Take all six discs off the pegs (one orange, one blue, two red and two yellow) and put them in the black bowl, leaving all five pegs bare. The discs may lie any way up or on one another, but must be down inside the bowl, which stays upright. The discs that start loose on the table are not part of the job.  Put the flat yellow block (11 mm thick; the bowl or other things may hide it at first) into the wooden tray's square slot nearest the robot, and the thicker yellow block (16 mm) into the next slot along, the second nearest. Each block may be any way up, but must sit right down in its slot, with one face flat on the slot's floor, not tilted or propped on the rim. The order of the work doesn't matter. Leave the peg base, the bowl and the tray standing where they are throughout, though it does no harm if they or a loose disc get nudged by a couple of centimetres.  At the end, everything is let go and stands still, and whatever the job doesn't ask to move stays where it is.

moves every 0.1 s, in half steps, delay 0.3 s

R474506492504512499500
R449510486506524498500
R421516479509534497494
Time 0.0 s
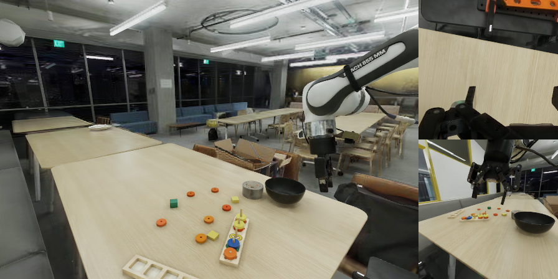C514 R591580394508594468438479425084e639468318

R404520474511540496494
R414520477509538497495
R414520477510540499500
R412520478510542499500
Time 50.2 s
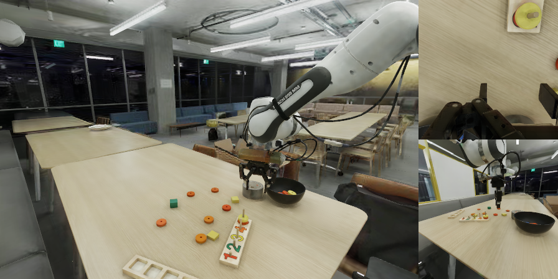C514 R542597427498600497406499534060e608476343

R462534433505504496500
R476554449505504496500
R488566466504504494500
R500570481504504494500
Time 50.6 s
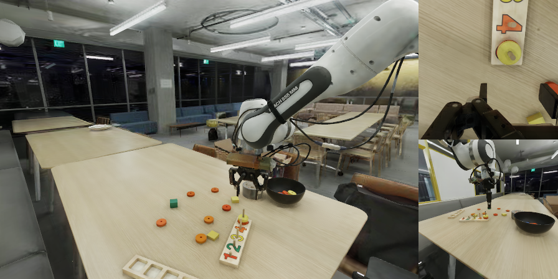C514 R532598416498600498406499535060e606476341

R504564488504504494500
R505550490503504497500
R506540492
R507530491
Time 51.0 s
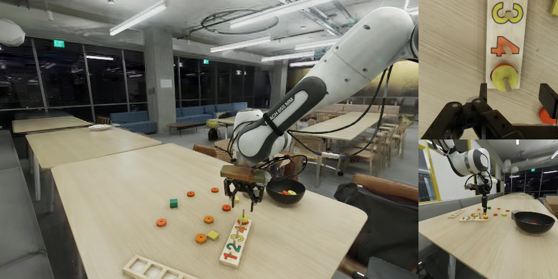C514 R528607411498600498407499536060e602478342

R507526491
R507522491
R507522489
R509522488
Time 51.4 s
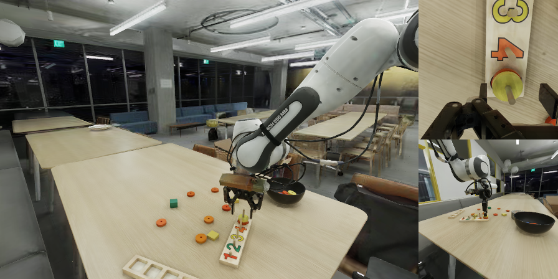C514 R528613412499600498407499536060e599480344

R509520488
R509514488
R507510489
R507504489
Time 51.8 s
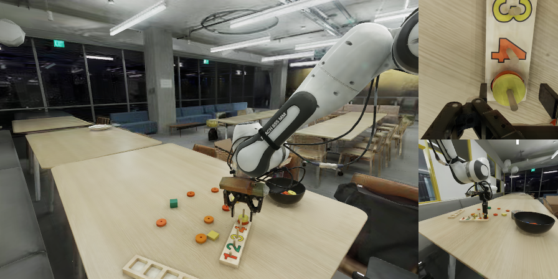C514 R528616412499600499407499536060e598481345

R507502489
R507502489
R507502489
R507502489
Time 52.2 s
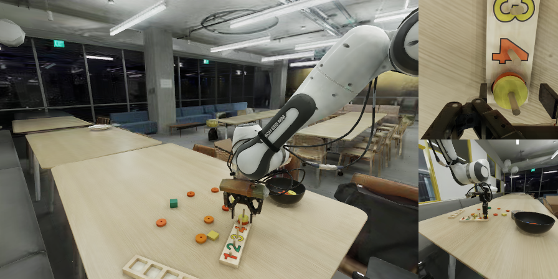C514 R528617412499600499407499536060e597481346

R507502489
R505500490
R504496492
R503494497
R504492501
R505492502
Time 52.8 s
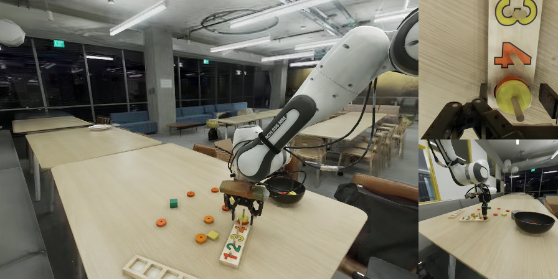C514 R529618411499600499407500537060e597481346

R507492502
R507492502
R507492502
R505494502
R506494504
R505496502
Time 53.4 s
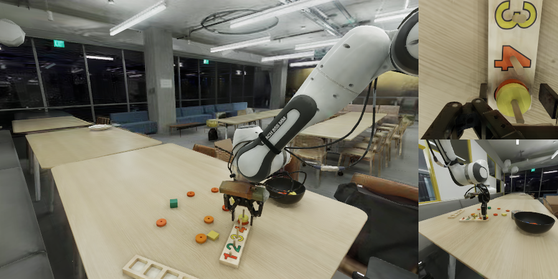C514 R528618410499600499407500537060e597481345

R505498502
R505498502
R505498502
R505498502
R503498503
R503498503
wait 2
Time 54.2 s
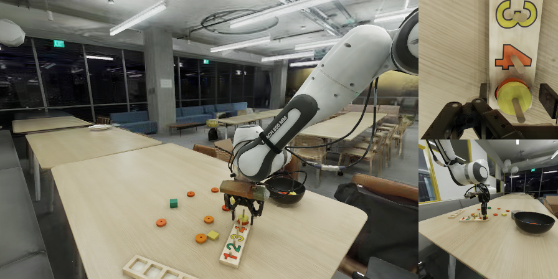C514 R529618410499600499407499538060e597481345

hold
R502498499501498497460
R502498499501500497460
R501498497499500498460
R501500497500500500460
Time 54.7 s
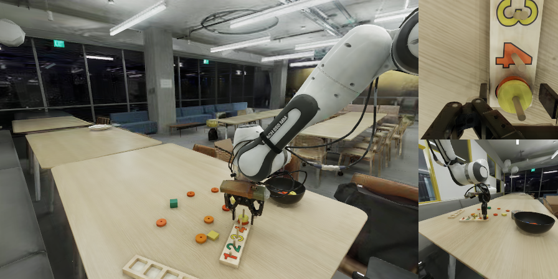C514 R529618411499600499407500537059e597481345

R502500499500500500461
R502500499499500498464
R502500499500500500464
R500500500500500500464
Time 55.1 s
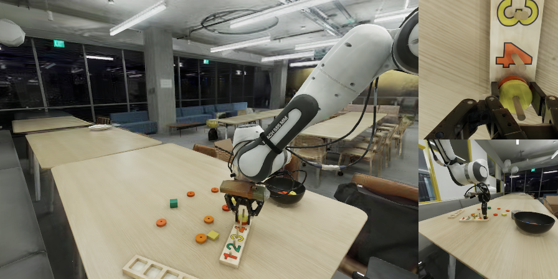C514 R529617411500600500407500537037e597481345

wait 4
R501488497
R501476496497500499490
R501444496
R502414495
R502392495
R503380497
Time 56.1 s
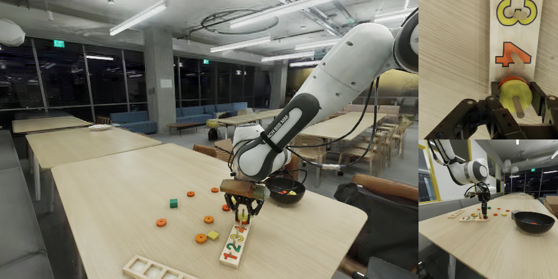C514 R529616411499600500407499537037e598480344

R501412497
R501448497
R500482500
hold
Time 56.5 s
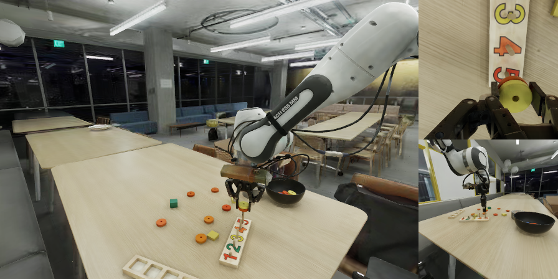C514 R529602410499600500407499536037e604476340

R500506500
R498504501
R498504501
R498504501
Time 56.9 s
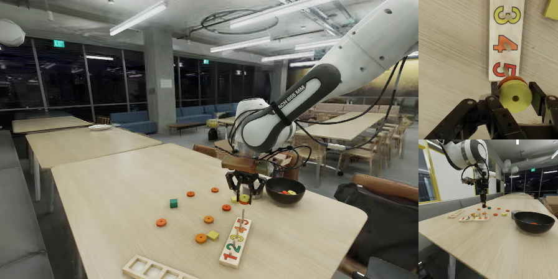C514 R529597410498600500407498536037e607474338

R499504503
R499504503
R497504503
R495504504
R495504504
R518502521
R539502539
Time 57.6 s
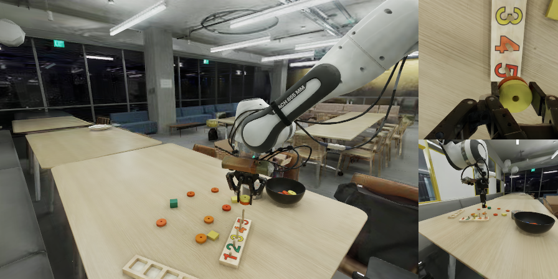C514 R530597410499600500407499536037e607474338

R560500557
R572500566
R576500565
R575498563
R575498558
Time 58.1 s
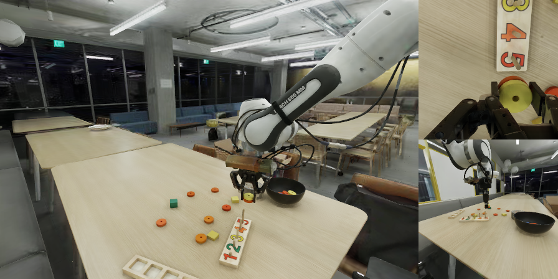C514 R535597414500600500408500538037e608474338

R572498555
R572498555
R572496555
R570496554
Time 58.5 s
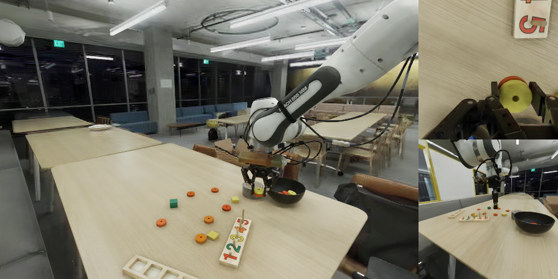C514 R547597425501600500408501539037e610474340

R568496557
R567496559
R563496560
R562504563498498505490
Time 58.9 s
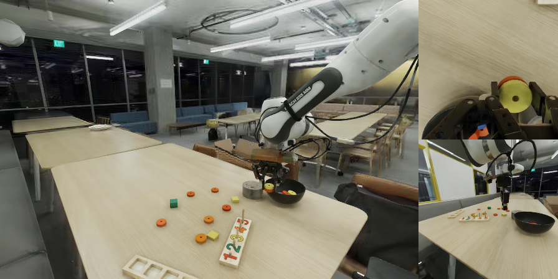C514 R559597433502600501408501538037e612474342

R561512566498498505490
R558518564498498505490
R546536558498496505490
R532550548498496505490
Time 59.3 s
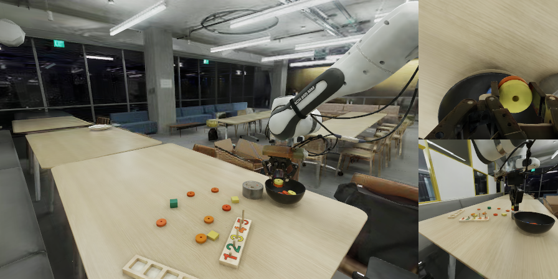C514 R571596441502600501408501538037e614475344

R518556540498496505490
R509556537499496504490
R504546535500498506490
R498540530502498506490
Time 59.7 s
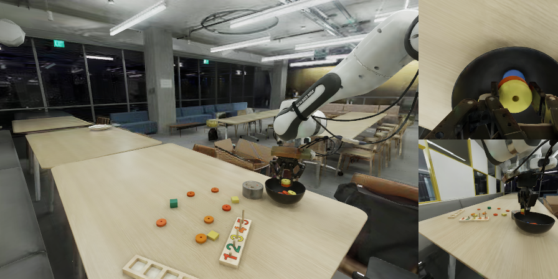C514 R580600447502600499408502538037e613476348

R495532527502498506490
R493528523502498506490
R492526520501498508490
R492526520501498508490
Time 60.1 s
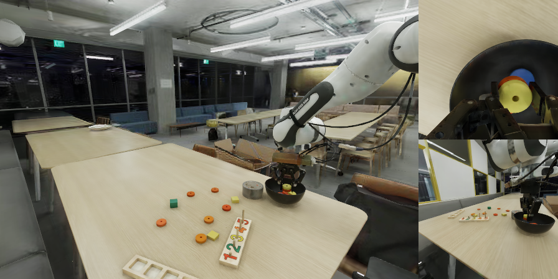C514 R582607449503600499408503538037e611479352

R492526520503498508490
R492524520502498506490
R491518518502498506514
R491512516500498506512
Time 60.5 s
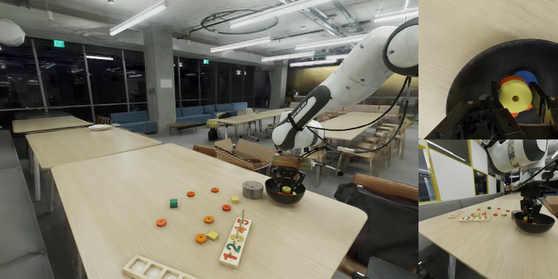C514 R582610450503600499408503538037e610480354

R489508517501498508512
R489506517501498508507
R489506517502496506500
R491506516502496506500
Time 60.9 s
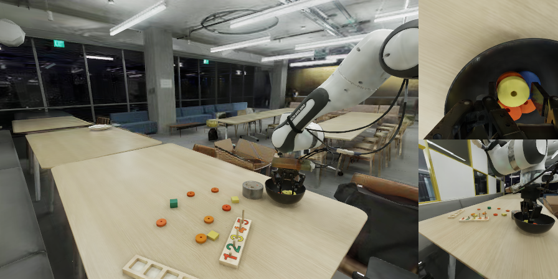C514 R582612450503600499408503538046e609481355

R490508514502498506500
R490508514502498506500
R490508514502498506500
R490508514502498506500
R490508514502498506500
R492506513500498506500
R495504510
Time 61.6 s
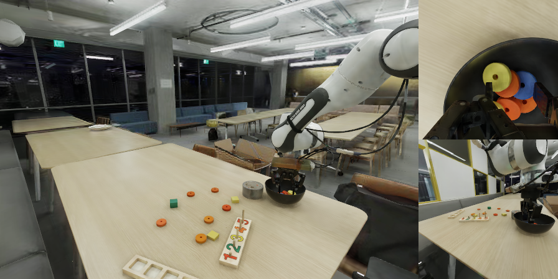C514 R582611450502600499408503538049e609481355

R498502507
R498500505
R497500503
R497500503
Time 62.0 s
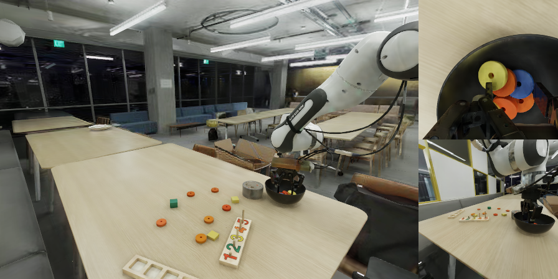C514 R581612451500600499407501537049e609481356

hold
hold
hold
hold
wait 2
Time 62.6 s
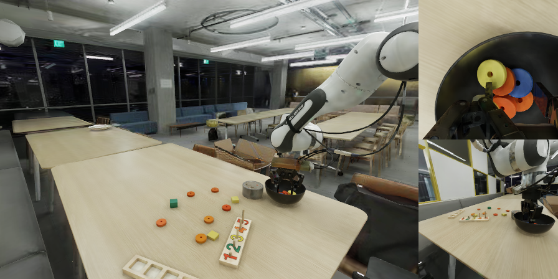C514 R581612452500600499407500537049e609482356

hold
R496472495
R494444494
R472414476
R453392455497504499500
R437406435499506496500
R429432425498510494500
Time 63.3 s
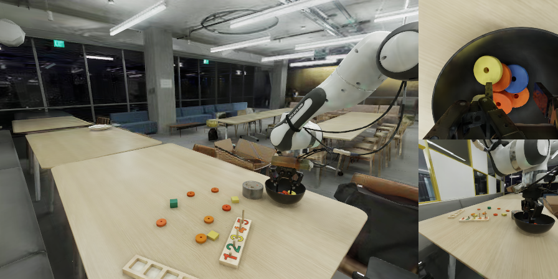C514 R580610453499600500407499537049e609481355

R435460423498510494500
R441482421497510492506
R445494422497510492506
R448496423499510492500
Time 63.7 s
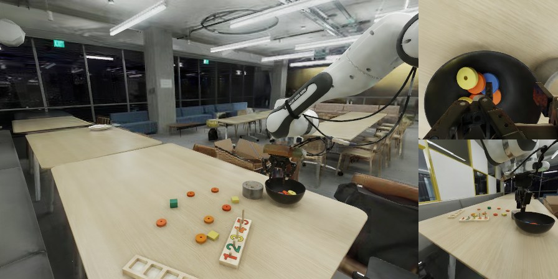C514 R568598448497600500408497538049e611477349

R448494423500510494500
R446492424500512494500
R446490425500512494500
R447490427502512493500
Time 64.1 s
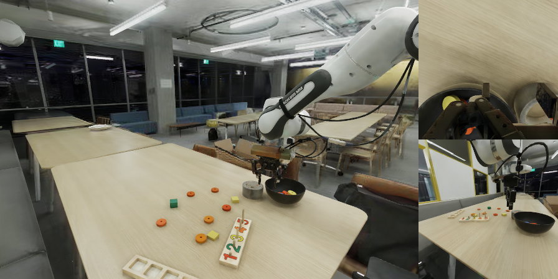C514 R556597439497600499409498542055e609476346

R446490425502510493500
R450490429502510493500
R448492429500510494506
R446492430502510493506
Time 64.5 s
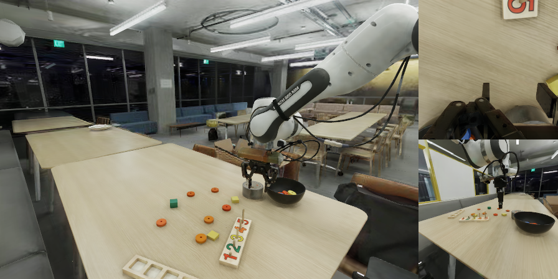C514 R545597431497600499411498545055e607476344

R447490434502510493505
R444490437502512493500
R443490439502512493500
R442492444502512493500
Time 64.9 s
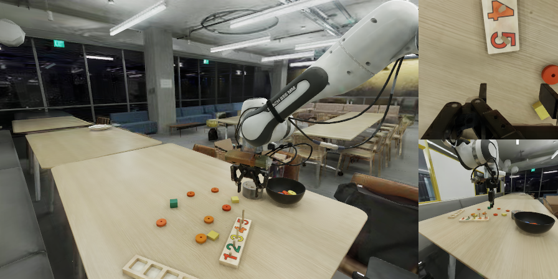C514 R533597421497600498412498548061e605476342

R440494445502510493500
R437498448501510491500
R438500450503510490500
R436510450503512490500
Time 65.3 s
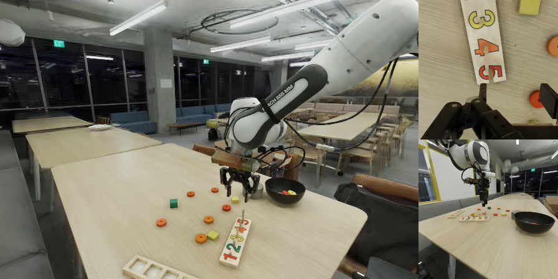C514 R522596412496600498415497552061e603476340

R437522452503512490500
R442528455503512490500
R457546466503508490500
R470554481504506492500
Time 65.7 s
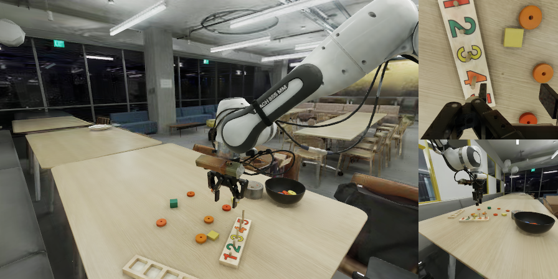C514 R511597403496600498417498555061e599478339

R482558491504506492500
R487552498506506494500
R487542500507506495500
R490534501505504496500
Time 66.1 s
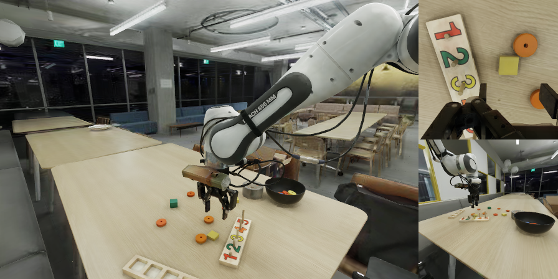C514 R504603396498600497418500557061e593481339

R494526502506504498500
R499522503506504498500
R501518502506504498500
R500518500505504496500
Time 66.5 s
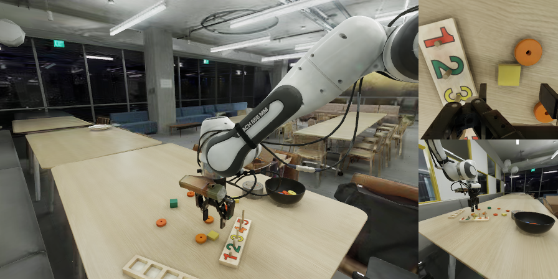C514 R502610396499600497419501558061e589484341

R502518499505502496500
R502516499506502498500
R500510500506502498500
R502506499
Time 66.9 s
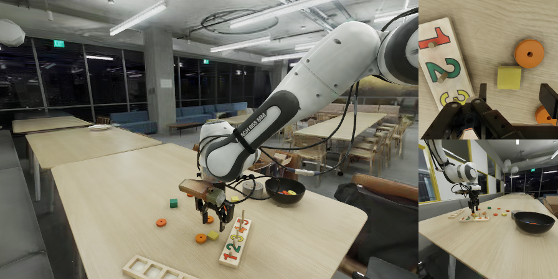C514 R502613396499600497419501558061e588485342

hold
hold
hold
R502508499
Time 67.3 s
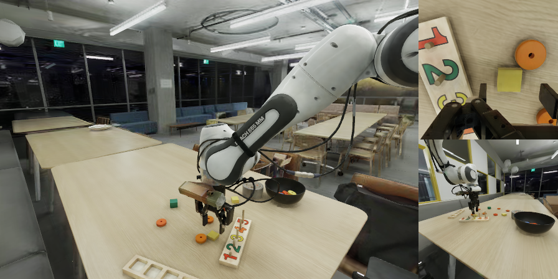C514 R502615396499600498419500558061e587486342

R504514499
R504520501
R507518502
R508518504
R508518504
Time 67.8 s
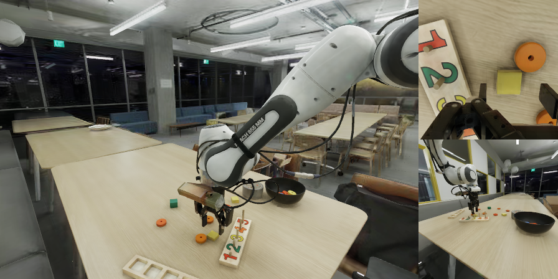C514 R501615396499600498419500559061e586486342

R508518504
R508514504
R508508504
R507504502
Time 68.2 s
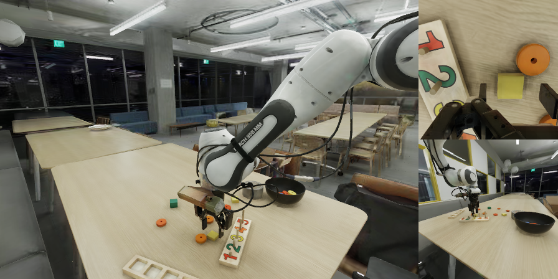C514 R501618396499600498419500559061e585487342

R507500502
R507500502
R507500502
R507500502
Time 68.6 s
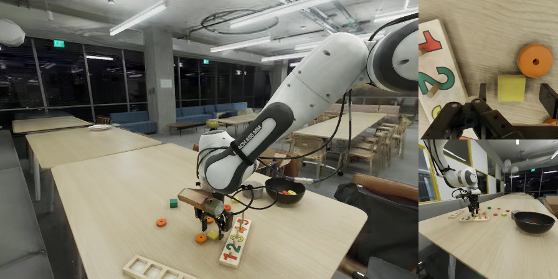C514 R501620396499600499419500559061e584488343

R506500500
R506500500
R504500499
hold
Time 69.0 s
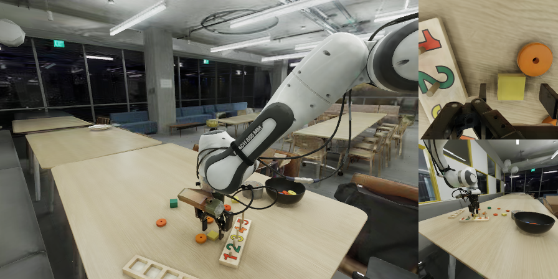C514 R502620396499600499419500559061e584488343

hold
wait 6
R502496499500502500460
R502496499500502500460
R502496499500502500460
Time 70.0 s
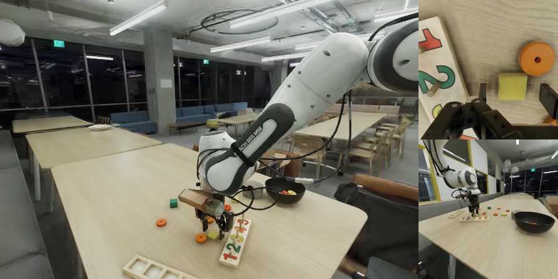C514 R502620396500600500419500559061e584488342

R502496499500500500460
R501496497500500500460
R501496497500500500469
R501498497500500500471
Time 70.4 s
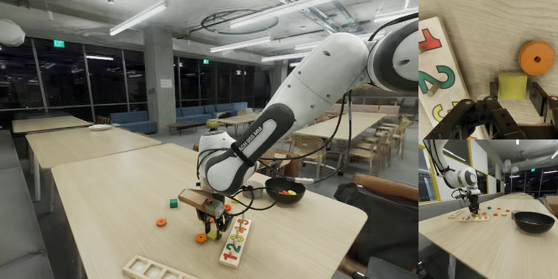C514 R502620396500600500420500560036e584488342

R502498499500500500471
R502498499500500500471
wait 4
R509486495497500497490
R516474490496500495490
R516456490496500495490
R516442490496500495490
R512434492496500495490
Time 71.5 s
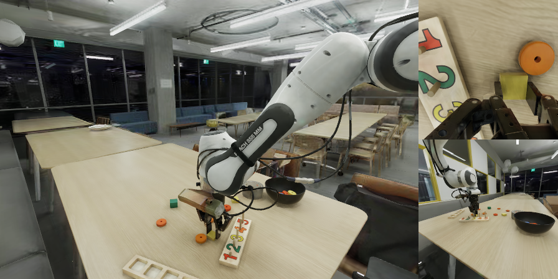C514 R502620396500600500420500560030e585487342

R510432492
R510452492
R508472493
R506488494
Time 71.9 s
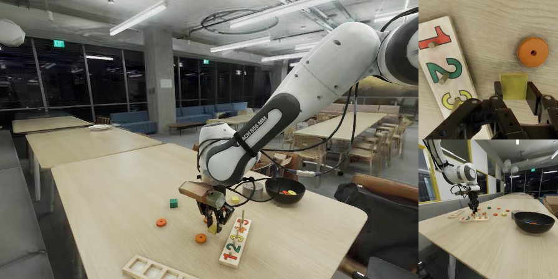C514 R503612396500600499420501560030e588485341

R507498495
R507500495
R505500496
R505498496
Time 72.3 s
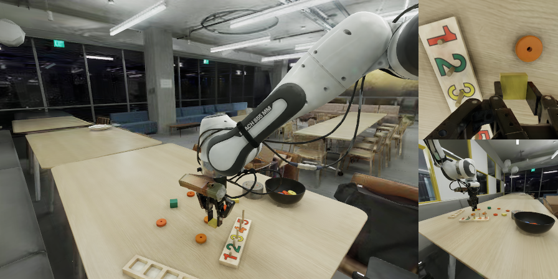C514 R503608396500600499420501560030e590483340

R505498496
R505498496
R505498496
R504498494
R501498497
hold
R498496501
R498496501
R494470494
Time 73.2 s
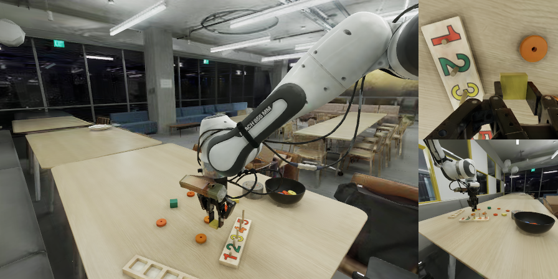C514 R504608395502600498420502560030e590483339

R491442486
R481432462500496500490
R471432442500492500490
R467442429500490500490
R463464420500488500490
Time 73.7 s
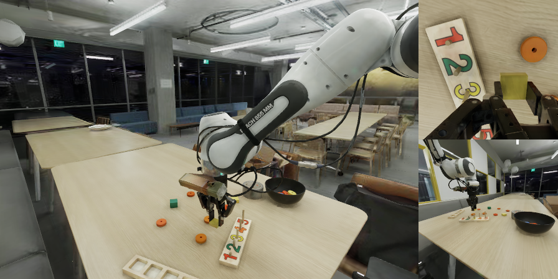C514 R504605394502600498420503559030e591482338

R463482413498488501490
R464494415498488501490
R467500412500486500490
R467500412500486500490
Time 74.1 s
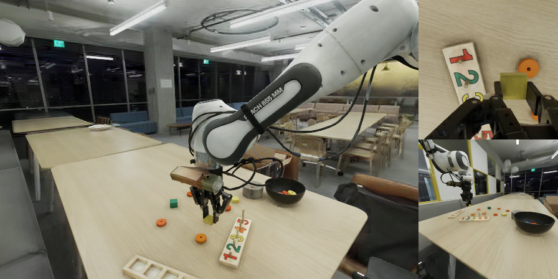C514 R499597384501600499417502555030e594479334

R467498412501486502490
R465504413501488502490
R464512415499488503490
R463518420499488504490
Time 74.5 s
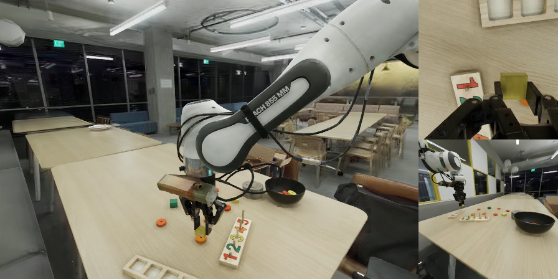C514 R493596370502600499413502549030e593479331

R467538435499490504490
R471554453501492504490
R474564469501494504490
R476564479
